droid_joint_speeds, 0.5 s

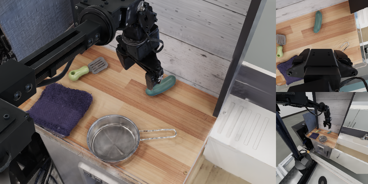R joints 1 10 5 -2 67 18, 355 -1 135, 9 -5 -99, -28 -96 2, 52. Camera 31 -189 612, 49 29 -82, 51 -86 0

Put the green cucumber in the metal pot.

[-0.01, 0.37, -0.27, 0.01, -0.17, 0.14, 0.00]
